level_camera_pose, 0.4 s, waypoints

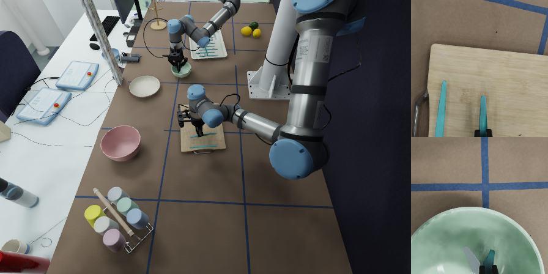R -183 957 1230, 0 100 1, -100 0 5, 10. L -35 943 666, 1 100 0, -19 0 98, 9. Camera 994, 0 82 57, 100 0 0
R454739558500600501400500505010 L491736417501600500481500598009

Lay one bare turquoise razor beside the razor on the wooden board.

R454739558500600501400500505000 L490736410501600500492500600000
